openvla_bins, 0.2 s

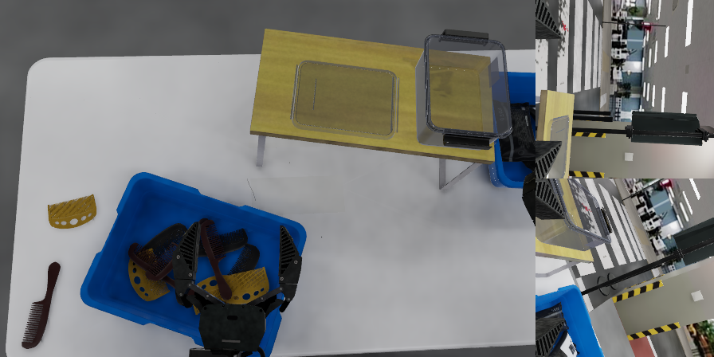R 427 -12 695, -2 -85 53, 92 20 35, 108. L -37 47 639, 4 -97 25, 100 4 -3, 108. Camera 869, 4 -33 -94

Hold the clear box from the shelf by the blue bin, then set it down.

109 112 135 107 125 126 255 128 128 128 128 128 128 255
